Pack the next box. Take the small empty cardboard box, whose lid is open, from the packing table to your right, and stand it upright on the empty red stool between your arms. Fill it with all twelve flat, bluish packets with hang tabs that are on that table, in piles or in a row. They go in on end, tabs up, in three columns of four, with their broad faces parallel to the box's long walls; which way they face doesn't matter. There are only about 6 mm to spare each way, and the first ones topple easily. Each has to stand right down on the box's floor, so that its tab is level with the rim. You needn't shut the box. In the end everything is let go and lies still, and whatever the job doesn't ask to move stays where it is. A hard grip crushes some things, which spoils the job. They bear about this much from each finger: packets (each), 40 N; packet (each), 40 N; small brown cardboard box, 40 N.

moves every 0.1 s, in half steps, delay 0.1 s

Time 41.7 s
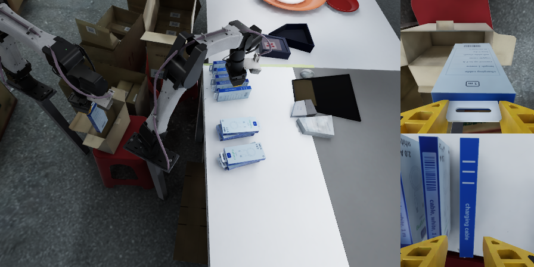C561 R550686420514599504522501402029 L410688381495600503474502404040

R511498501
R506500500
hold
hold
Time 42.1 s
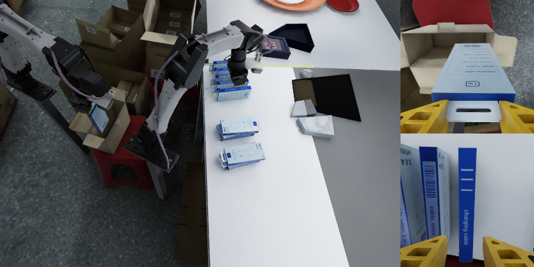C561 R551686420516599504521501402029 L411688381496600504473503404040

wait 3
R501512501 L503510497
R501526501 L506520497
R496548498 L504530499498500504500
R489570491494498505500 L501536499
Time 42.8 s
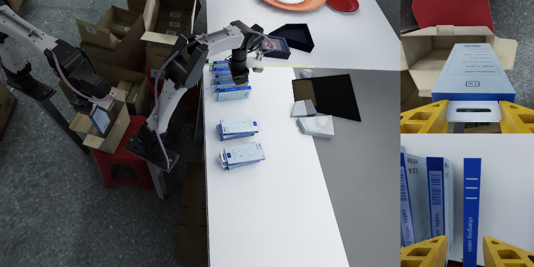C561 R553686422519598507521503402029 L411690380496600504473503404040

R482574484491498508500 L500534500
R482568484491498508500 L499530501
R482556484493498507500 L497528500
R482550486495500507500 L497528500
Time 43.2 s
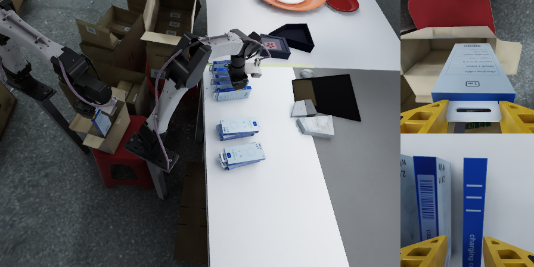C561 R554695422519598507521503402029 L412696380495600505472503404040

R481538485494500508500 L496526501
R482530484494500508500 L496524501
R484522485495500507500 L497514500
R482522486495500507500 L497506500
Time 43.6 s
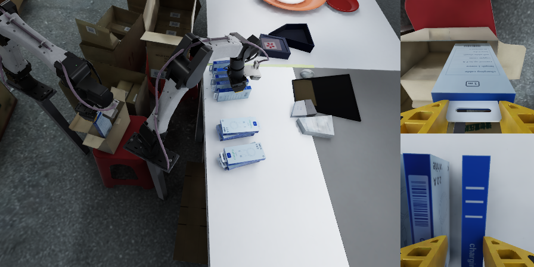C561 R554697422519598507521502402029 L411701380495600505472503404040

R482522486495500507500
R481522485495500507500
R484522485495500507500
R484522485494500508500
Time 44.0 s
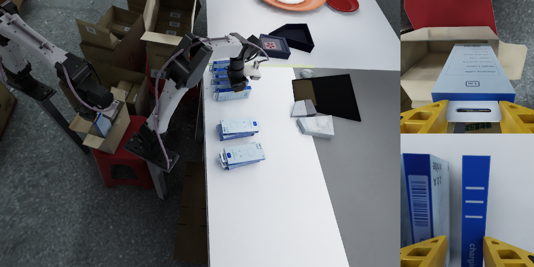C561 R554698422519598507521503402029 L411702381495600505472503404040

R482522486494500508500
R484522485495500507500
R484522485495500507500
R482522486494500508500
R482522486494500508500
R482522486494500508500
R484522485495500507500
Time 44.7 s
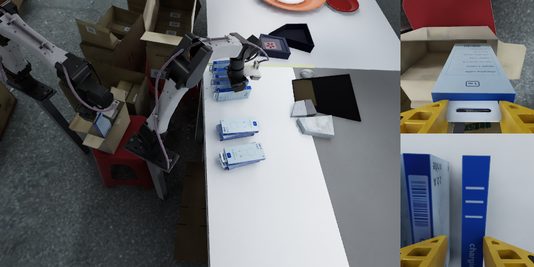C561 R554697422519598507521503402029 L411702380495600504472503404040

R482522486495500507500
R490508492497500503500
R500494500500500500500
R500488500
R500482500
R494482497497500503506
R492484494495500507506
R490490492497500506500
R490496492
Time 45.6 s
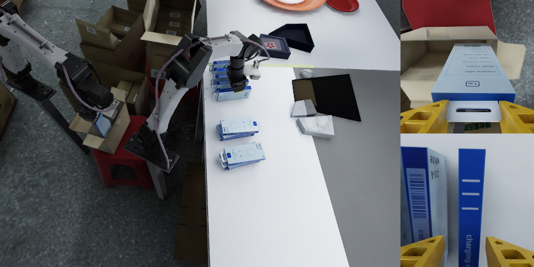C561 R553696421517598505521501402034 L411702380495600504472502404040

R490504492
R486510491497500503500
R485516489
R486518491
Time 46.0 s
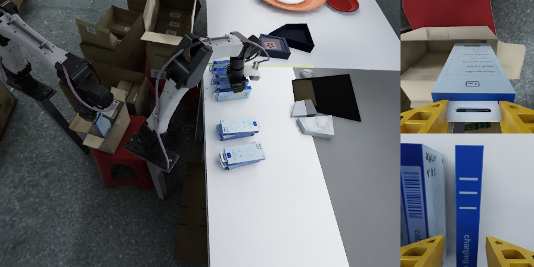C561 R552697420516599504521501402034 L411702380495600504472502404040

R488518492
R488518492497500503500
R492510494499500501495
R494508497499500501495
